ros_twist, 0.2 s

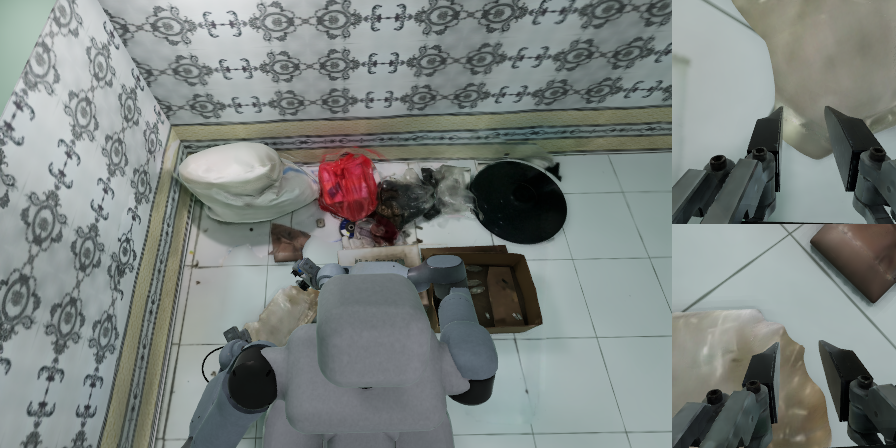R 404 196 129, 30 43 -85, 81 -58 -1, 27. L 153 343 85, 22 -2 -98, 49 -86 13, 27. Camera -93 42 1557, 45 1 -89, -2 -100 -2

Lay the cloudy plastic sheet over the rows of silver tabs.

right_twist: {linear: {x: -0.004, y: 0.005, z: -0.198}, angular: {x: -0.02, y: 0.01, z: -0.01}}
right_gripper: {position: 0.026}
left_twist: {linear: {x: -0.014, y: 0.004, z: -0.088}, angular: {x: -0.01, y: 0.01, z: -0.01}}
left_gripper: {position: 0.026}
